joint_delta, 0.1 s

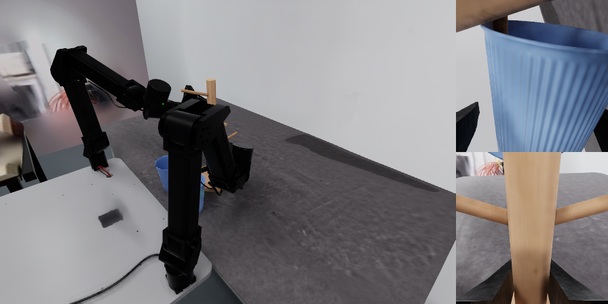R joints 21 99 32 49 -57 -17, 297 -53 92, 21 96 -19, 98 -21 1, 24. L joints -60 86 59 -1 -51 86, 310 24 233, 95 -12 -29, -23 34 -91, 88. Camera -140 -642 554, 56 65 -52, 76 -65 0

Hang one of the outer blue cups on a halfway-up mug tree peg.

R500501500496501498526 L465439481442461465499
